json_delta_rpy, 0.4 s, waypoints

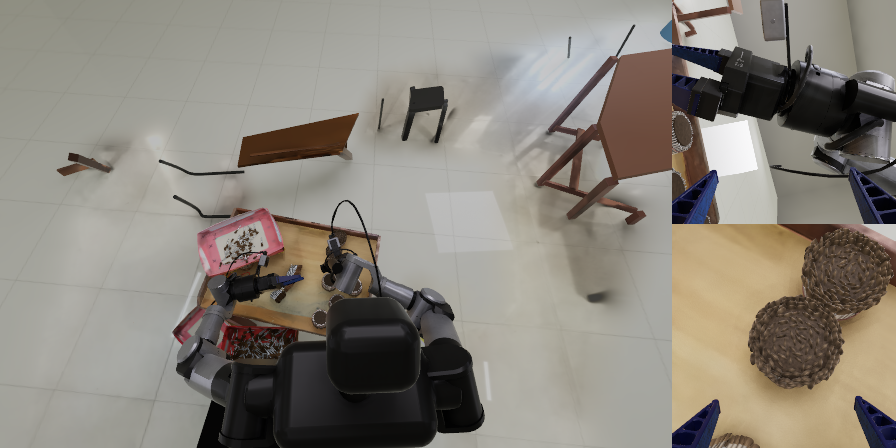R 453 10 79, 54 16 -83, 30 -95 1, 87. L 344 149 204, 20 -98 7, -20 3 98, 87. Camera 27 40 1240, 45 -3 -89, -5 -100 1

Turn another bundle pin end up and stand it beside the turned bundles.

{"right": {"position": {"x": 7.1, "y": 0.2, "z": -2.9}, "rotation": {"roll": 1.8, "pitch": -3.0, "yaw": -7.0}}, "left": {"position": {"x": 0.1, "y": 0.0, "z": 0.1}, "rotation": {"roll": 0.0, "pitch": 0.0, "yaw": -0.1}, "grip": 0.85}}
